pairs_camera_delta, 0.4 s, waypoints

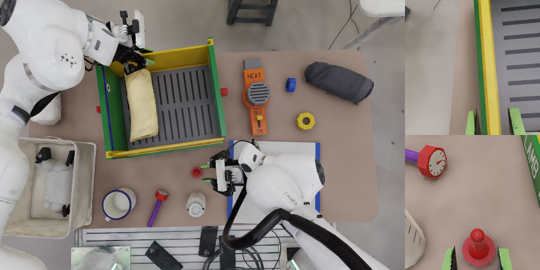R 10 123 778, -78 11 62, -9 -99 7, 38. L -157 -229 714, 55 -2 83, 15 99 -8, 27. Camera 845, -1 -6 -100

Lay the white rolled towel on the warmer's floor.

R: position x=-31 y=+1 z=+23 rotation rx=+0.4 ry=-0.2 rz=+0.0 grip=-38 | L: position x=-8 y=+0 z=-14 grip=+17
